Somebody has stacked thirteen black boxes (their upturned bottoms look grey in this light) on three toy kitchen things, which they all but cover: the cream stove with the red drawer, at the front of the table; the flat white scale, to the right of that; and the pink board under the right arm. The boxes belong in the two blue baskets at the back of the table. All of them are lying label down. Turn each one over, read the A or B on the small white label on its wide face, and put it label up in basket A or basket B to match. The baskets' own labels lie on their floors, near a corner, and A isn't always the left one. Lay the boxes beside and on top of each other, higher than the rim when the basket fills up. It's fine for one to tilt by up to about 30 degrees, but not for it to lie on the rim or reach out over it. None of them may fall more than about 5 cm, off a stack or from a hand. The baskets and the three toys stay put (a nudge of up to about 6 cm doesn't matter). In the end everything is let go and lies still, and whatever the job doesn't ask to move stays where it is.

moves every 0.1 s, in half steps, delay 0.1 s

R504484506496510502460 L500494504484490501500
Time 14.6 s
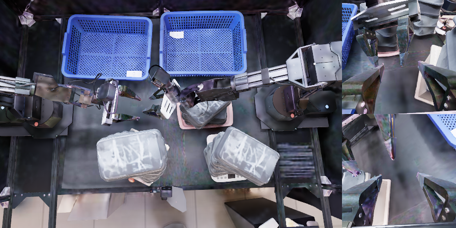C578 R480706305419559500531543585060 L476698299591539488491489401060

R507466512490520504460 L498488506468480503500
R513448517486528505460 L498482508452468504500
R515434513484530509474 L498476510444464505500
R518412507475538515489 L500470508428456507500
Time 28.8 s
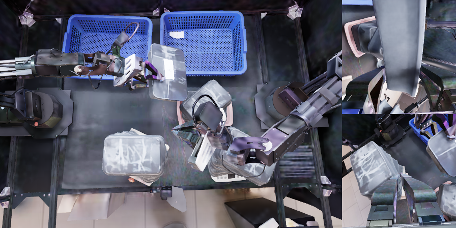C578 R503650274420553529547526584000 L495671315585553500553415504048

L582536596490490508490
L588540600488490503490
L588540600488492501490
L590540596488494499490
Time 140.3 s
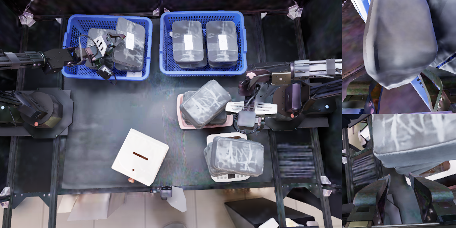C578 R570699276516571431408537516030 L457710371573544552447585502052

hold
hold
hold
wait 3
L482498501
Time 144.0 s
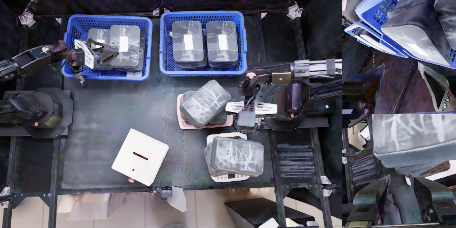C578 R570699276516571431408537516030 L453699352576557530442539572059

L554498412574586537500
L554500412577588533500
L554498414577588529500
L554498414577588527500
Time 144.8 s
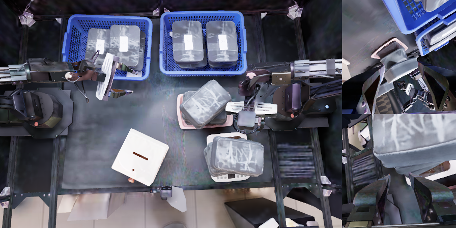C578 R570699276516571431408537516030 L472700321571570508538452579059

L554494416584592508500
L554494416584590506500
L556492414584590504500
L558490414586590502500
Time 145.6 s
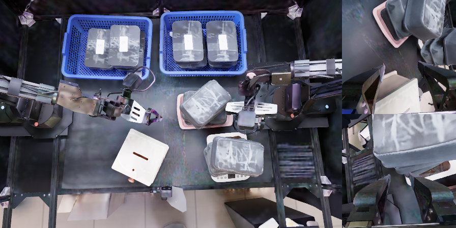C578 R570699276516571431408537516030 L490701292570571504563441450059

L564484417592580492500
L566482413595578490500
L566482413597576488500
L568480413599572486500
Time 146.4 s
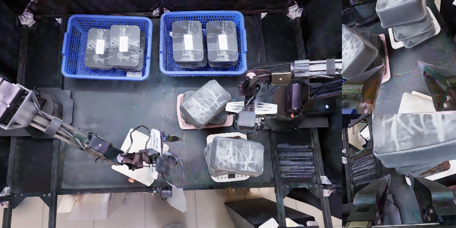C578 R570699276516571431408537516030 L514702264583554515489542410059

L576472411605544477500
L578472417603534475500
L578474419599528470500
L567474433577518471500
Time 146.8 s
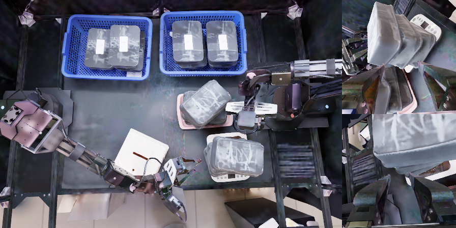C578 R570699276516571431408537516030 L527703250592533521478589459059

L555474444555510474500
L544472456537504478500
L538470462529502477500
L521466471517502483500
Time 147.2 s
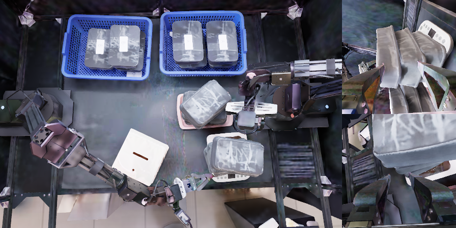C578 R570699276516571431408537516030 L537705243596514525487599493059

L507462478507504488500
L501460484500504492500
L499462486500504494500
L499460488500502494500
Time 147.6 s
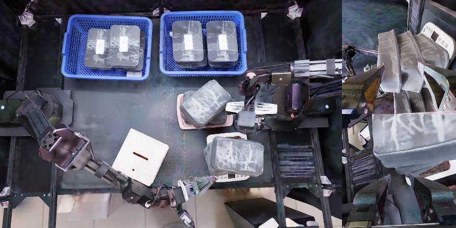C578 R570699276516571431408537516030 L539706241596510525490600499059

L499460486500502494500
L499464488498502494500
L498468494
L500476498
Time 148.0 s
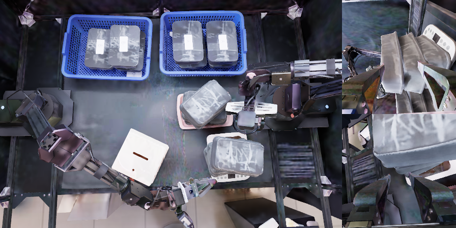C578 R570699276516571431409537516030 L539704239597508524492600500059

L500484500
L500490502
L500494502
hold
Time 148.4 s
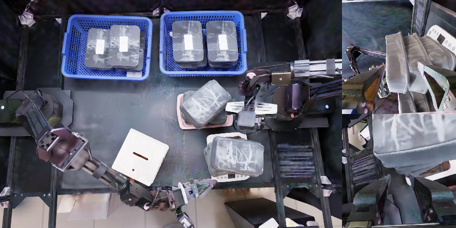C578 R570699276516571431409537516030 L539701239597507524493600499059

hold
hold
L516498505
L530494505
L542496506
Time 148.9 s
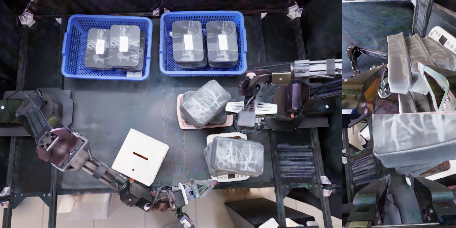C578 R570699276516571431409537516030 L540699239597506524494600498059

L551512516502500504500
L555520518
L553524518
L549528516
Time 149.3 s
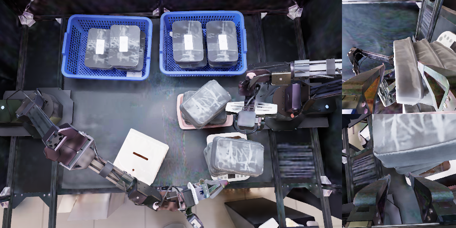C578 R570699276516571431409537516030 L548696240597506523495600497059

L546526512
R500502490502504502500 L538524512
R501504478500508502500 L530528509
R504506466500508502500 L520528509
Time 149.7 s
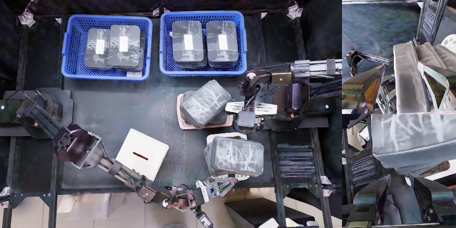C578 R570699276515571431409537518030 L555696241597506523495600497059

R504508460500508500500 L510524504
R506504460500516502500 L506524504
R510500462500524502500 L504522506
R510498464500526502500 L506526508
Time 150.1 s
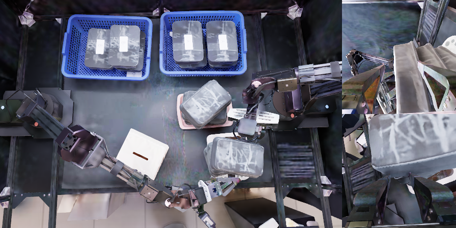C578 R571700269509571430411537526030 L556696241597506523495600497059

R508498466500526502500 L506524508
R505500468498524502500 L504520506
R503500470498522502500 L504512508
R501500472498520502500 L502506506
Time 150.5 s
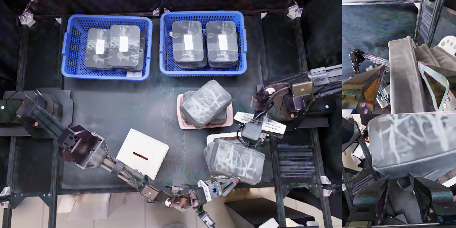C578 R572700264497571430416537541030 L556699241597507523493600498059

R501498474500518502500 L502502504
R501498478500516502500
R501500484500512502500 L496498494
R499502488500510502500 L498498492
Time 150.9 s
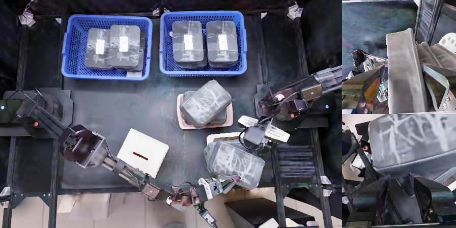C578 R572700259489571430422537550030 L557699243597507524493600498059

R497502488500510502500 L498500494
R498500492 L496500494
L498502498
hold
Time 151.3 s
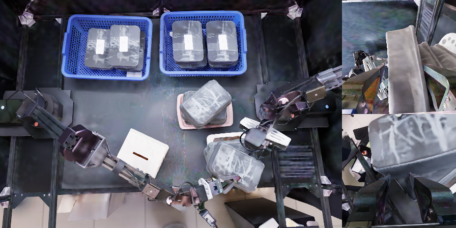C578 R572700258485570430424537554030 L557699243597507524493600498059

hold
L498498498500502500460
L498502496502502500460
L498498494500502500460
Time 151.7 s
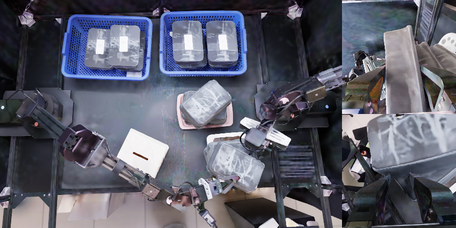C578 R572700258485570431424537554030 L557699242597507524493600499048

L498500498498502500460
L498498498500502500460
L500498500
hold
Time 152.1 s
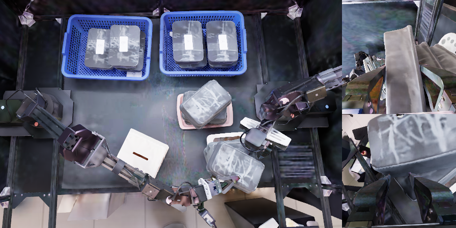C578 R572700258485570431424537554030 L557700242597507523493600499049

L500494500
hold
hold
hold
L500496502
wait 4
R508494510 L490482498
R511488521 L478470495
R514482537 L454446506486496501490
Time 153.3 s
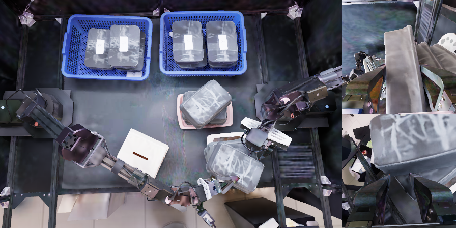C578 R573699258485570430423537553030 L556699242597508523492600499049

R518480547502504502500 L433424515472496503490
R495462558506520510500 L410414544442486499490
R469446563509534518500 L397416567420478498490
R441428565507548526500 L400426592408466492490
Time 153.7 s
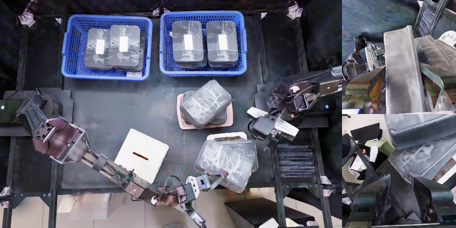C578 R574694266479571433426534559030 L543688246596515524492596473049

R427416565507554530500 L407436604402460488490
R419410564503556532500 L419444612405452478490
R417408562499556532500 L428448625409446472490
R413408562494556534500 L434450635415442466490
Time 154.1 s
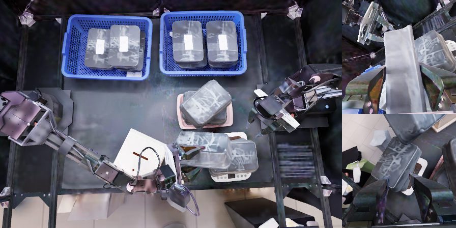C578 R563681277448566446444522580030 L526675263591524535515560421049

R411408562494554534500 L438454635418440464490
R409408558492548536500 L436456635422438460490
R411410554490542538500 L434458631424436459490
R416420550490538534500 L432464627426436455490
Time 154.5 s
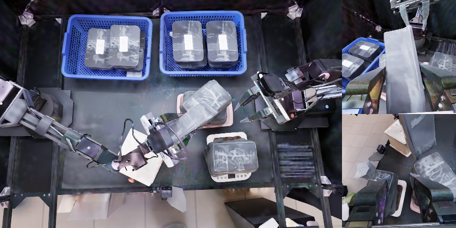C578 R549667287422552464469518593030 L514664285580528553555501416049

R420426546491534532500 L430468625428436455490
R434440537493524526500 L431472619434438455490
R447448528495518524500 L433476611438438455490
R459458524495516518500 L448486590452448464490
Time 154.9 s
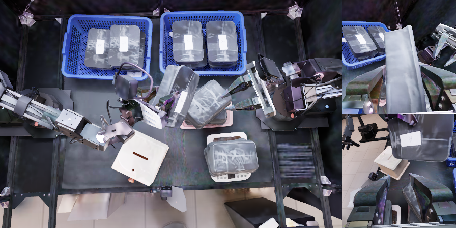C578 R538657294410536476483520596030 L501656306566534567572446457049

R465460522497514516500 L459496572463458472490
R477474513500508510500 L472506553473470481490
R486480507502502506500 L480508541481476485490
R492486504 L493510526492486494490
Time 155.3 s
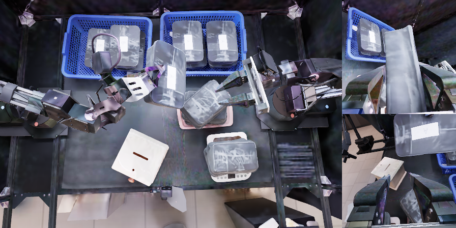C578 R533653296406530481488522597030 L492651317556540572564423493049

R494488506 L501514514500494504490
R494486508 L508518506504500508490
R494486508 L510516506506500508490
R494490508 L510516506508500508490
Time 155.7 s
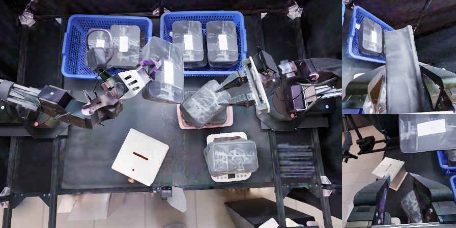C578 R533652296406529481487522597030 L491651319555541573561421499049

R496492504 L510516508508500508490
R498496502 L510516504506500506490
L508512502
L506508498
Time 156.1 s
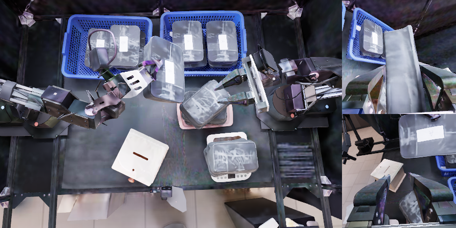C578 R532651297406529482488521597031 L492652320554541574563422498049

hold
hold
hold
R502508498500500496500 L513506513
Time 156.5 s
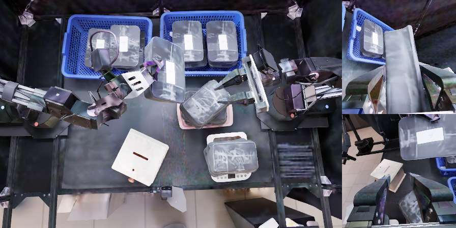C578 R532651297406529482488521597030 L492653320553541574563423497049

R506514496498500492500 L525512527500498500490
R508526494501500484500 L548522554498496498490
R510530492501500480500 L567526575498494494490
R516542491503502474500 L584532592498496492490
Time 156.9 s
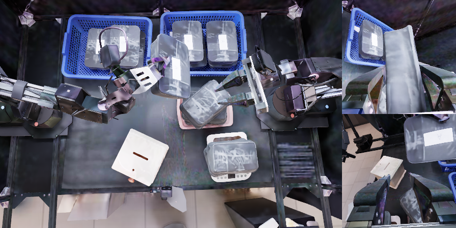C578 R533654297408534482490523597030 L498657326552541575564423497049

R518550493503504470500 L594536600496496492490
R522558493504508464500 L598534602496498490490
R526568495504512458500 L600534603497500488490
R530568495506516456500 L600534603499502486490
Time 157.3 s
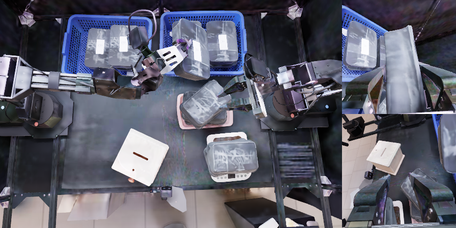C578 R536663295416551485499526597030 L514666344552541575562422499049

R530568497508520458500 L599532605499502484490
R532566501510526460500 L598530602499504482490
R532564503512530462500 L598528600501506480490
R534562506514534465500 L590532590501506482490
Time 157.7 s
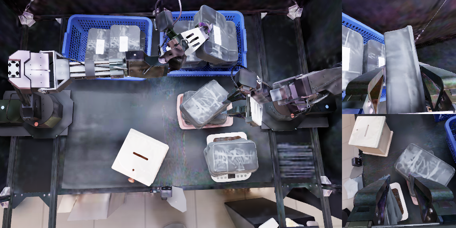C578 R541675293431572497520523595030 L532676362556537574557418498049

R532560505516538467500 L584534582503506482490
R534560508521542471500 L564536553501504484490
R534558510525544473500 L545538526501504488490
R533558514531544477500 L530534507500502490490
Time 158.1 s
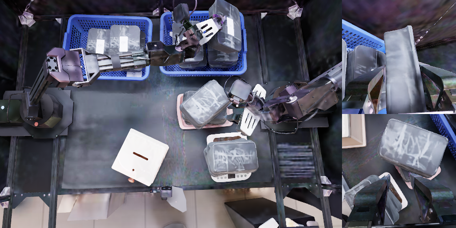C578 R547687293450585518547509588030 L545688375560533573553415496049

R533556516535544482500 L522530499500500492490
R527548517537534488500 L514518499500500492490
R523540519538524490500 L512506497500500492490
R515534523538512490500 L510496492500500494490
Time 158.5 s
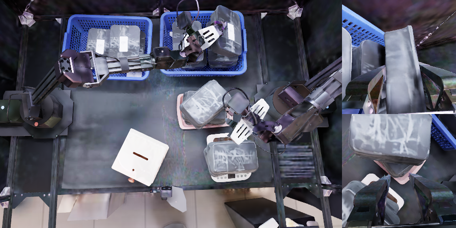C578 R552698294467584543567489573030 L548698376561532573551414495049

R511532523536504490500 L508500494
R509522522530498491500 L506500494
R509518522524496493500 L504498494
R509512522522496495500 L502498492496500496514
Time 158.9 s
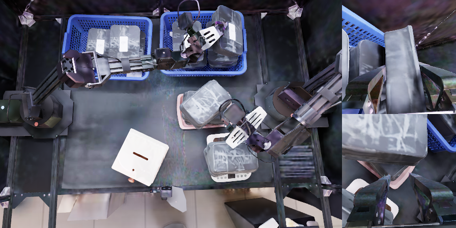C578 R553703295473577558568473568030 L549698377561531573550414494049

R509512522520496493500 L502496494496500496512
R509508520516496495500 L502498492498500498510
R507502516510498498500 L502490492
R507498516508498498500 L492482496
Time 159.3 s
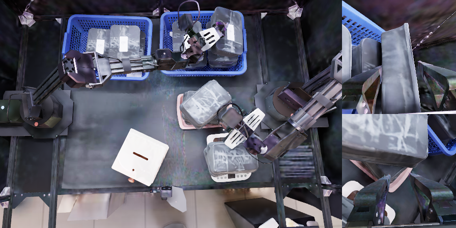C578 R553705296473573563566466567031 L549700377561531573550414495059

R509498516506500498500 L484484497
R509498516506500498500 L470478495
R507498516506500498500 L458466496
R506498510 L450456498
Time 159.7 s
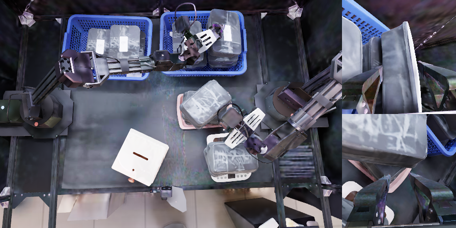C578 R553705297474572564566465567030 L545703376561533572551414496059

R504498508 L448450504
R502498504 L454434506
L460420508
L468426509
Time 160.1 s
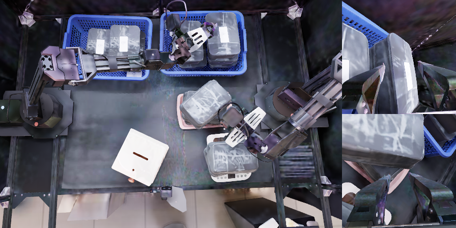C578 R554705298474571565566463566030 L538696375561532572550414495059

L476434507
L484460505
L490474506
L494482506
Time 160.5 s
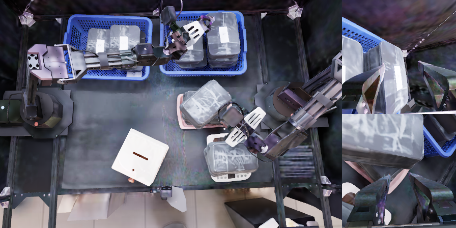C578 R554705298474571565566464566030 L535689375562531572550413495059

L494484508
L494484508
L494484508
L496484506
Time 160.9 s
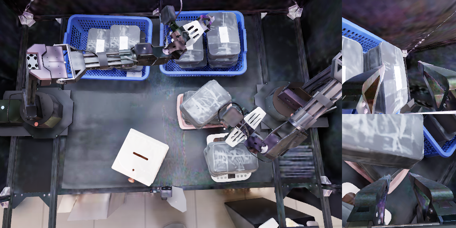C578 R554705298474571565566464566030 L534688375562531572550413495059

L498494502
hold
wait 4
L494504490482498491500
L489510479465496484500
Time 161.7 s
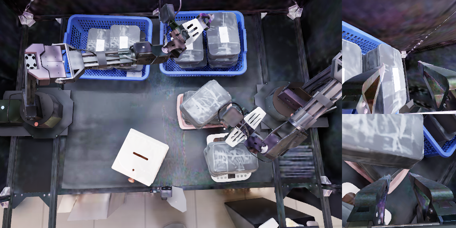C578 R554705298474571565566464566030 L534687376562531572549413496059

L483514467447494478500
L478518463435490473500
L472520449421486466500
L469522443410480460500
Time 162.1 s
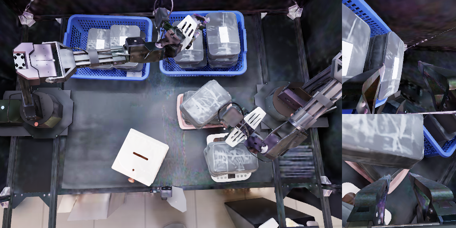C578 R554705298474571565566464566030 L531689370564545563536411527059

L467522436402474458500
L465524436400470459500
L465522436398466461500
L467520436398462463500
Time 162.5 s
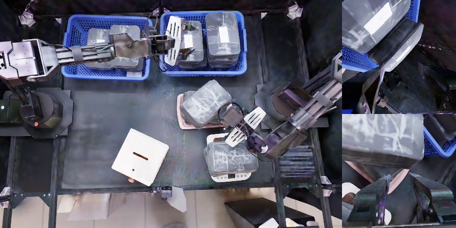C578 R554705298474571565566464566030 L524691359568560542509436577059

L467520438399460465500
L467522436399458469500
L467520440397454471500
L465522440397452475500
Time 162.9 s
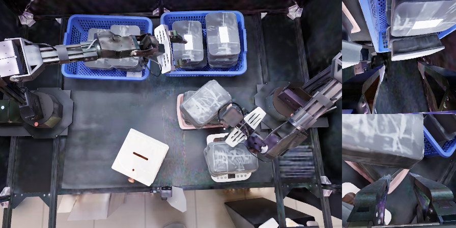C578 R554705298474571565566464566030 L518693348574565520480493598059

L465522442397452477500
L466522444397450479500
L464526444393450483500
L465528440393452485500
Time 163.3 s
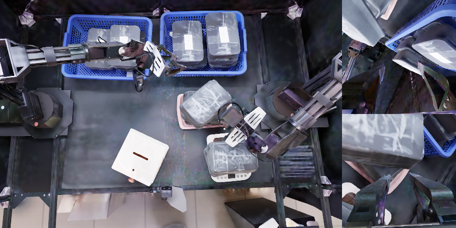C578 R554705298474571565566464566030 L511694338580561503459551575059

L465526442391454485500
L465528442390454487500
L464530444393458485500
L466532444397464481500
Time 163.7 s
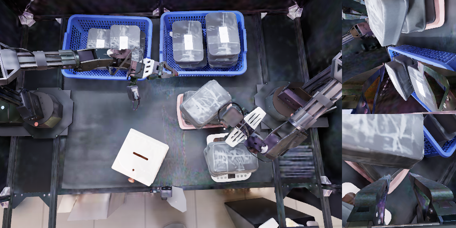C578 R554705298474571565566464566030 L505696327586549488453586519059

L467540442419478470500
L469544441442488461500
L482550451482496457500
L494548458516502457500
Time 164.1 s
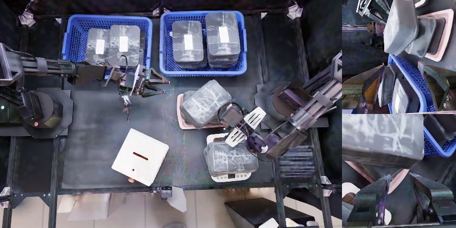C578 R554705298474571565566464566031 L499700318595523481473595482059

L517544471529502467500
L535538478529500477500
L541530484514500491500
L541524488
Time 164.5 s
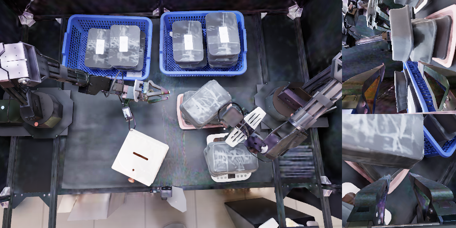C578 R554705298474571565566464566030 L502704312598506481494600503059

L526520495494498504500
L514518497494498504500
L506520496494500504500
L504520496494500504500
